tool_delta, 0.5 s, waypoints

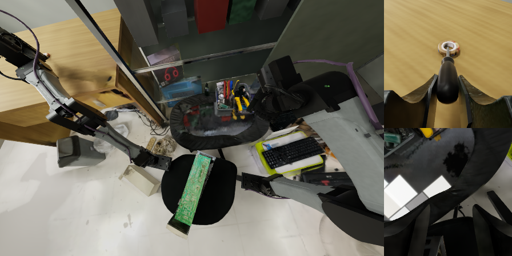R 234 428 218, 23 86 46, 84 6 -53, 51. L -777 273 498, -73 -2 68, 68 0 73, 24. Camera 657, -9 93 35, 100 10 0

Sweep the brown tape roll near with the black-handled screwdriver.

R500500499500500499501 L501502464500487500476
